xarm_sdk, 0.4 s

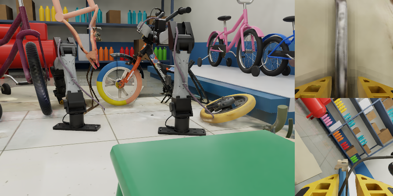R 481 -20 427, 83 53 15, 18 -52 83, 18. L 432 468 17, 49 4 -87, 50 -83 24, 29. Camera -1040 -187 361, 97 10 -20, 10 -99 1
right.set_servo_cartesian([480.6, -20.4, 427.0, 79.6, -32.0, 128.3])
right.set_gripper_position(163)
left.set_servo_cartesian([432.2, 468.1, 17.5, 164.4, -25.2, 38.0])
left.set_gripper_position(258)

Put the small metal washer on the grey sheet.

right.set_servo_cartesian([476.6, -19.4, 429.9, 78.7, -32.9, 129.3])
right.set_gripper_position(449)
left.set_servo_cartesian([404.2, 438.5, 70.1, 166.4, -28.0, 32.5])
left.set_gripper_position(269)
